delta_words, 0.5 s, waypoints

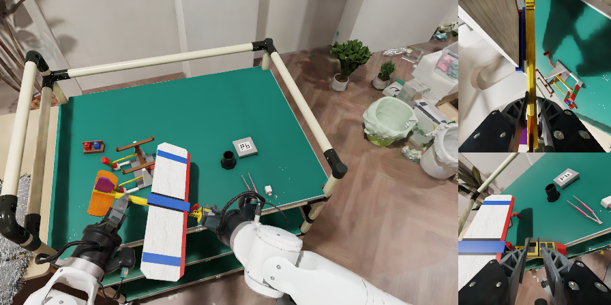R -21 680 299, -40 68 62, 86 51 1, 29. L -235 613 299, 19 18 97, -53 85 -5, 15. Camera 767, 1 82 58, 100 -1 0

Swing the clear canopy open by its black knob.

R left 4 down 2 away 4 tipaway 0 close 19 L right 0 tipaway 0 close 15
